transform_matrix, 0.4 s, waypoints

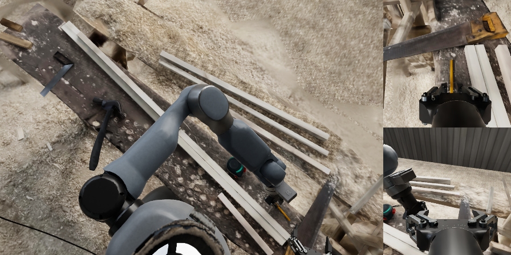R 311 -328 185, 80 23 -55, 29 -96 2, 103. L 336 -236 6, -10 -48 -87, -98 20 0, 22. Camera 123 46 1211, 20 16 -97, 63 -77 0
right matrix: 0.522 0.286 0.804 0.311 0.177 -0.958 0.226 -0.328 0.835 0.024 -0.550 0.185; gripper: 0.103
left matrix: -0.172 -0.980 -0.100 0.336 -0.853 0.199 -0.482 -0.236 0.492 0.002 -0.871 0.006; gripper: 0.022

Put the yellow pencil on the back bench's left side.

left matrix: -0.176 -0.979 -0.103 0.333 -0.848 0.204 -0.490 -0.242 0.501 0.001 -0.866 0.001
